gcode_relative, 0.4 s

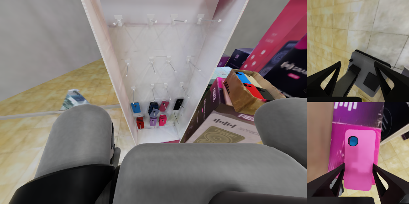R 385 -751 39, 54 -14 -83, -27 -96 -1, 72. L -20 356 -422, -46 15 -87, 86 31 -41, 89. Base. Camera 64 60 447, 69 0 -72, 0 -100 0

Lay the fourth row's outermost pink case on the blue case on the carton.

T1 G91 G1 X0.8 Y1.5 Z-7.5 A0.3 B-0.2 C0.2 S65.9
